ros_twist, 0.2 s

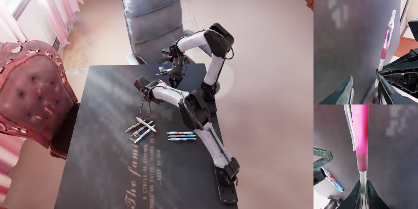R 201 -277 67, 14 52 -84, -54 -67 -50, 8. L 258 -239 72, -44 -63 -64, -33 -56 76, 36. Camera 316 455 948, -1 -57 -82, -100 2 0

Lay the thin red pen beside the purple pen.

right_twist: {linear: {x: 0.001, y: 0.027, z: -0.005}, angular: {x: 0.06, y: -0.03, z: 0.06}}
right_gripper: {position: 0.002}
left_twist: {linear: {x: 0.001, y: -0.006, z: -0.002}, angular: {x: -0.03, y: 0.01, z: -0.02}}
left_gripper: {position: 0.036}
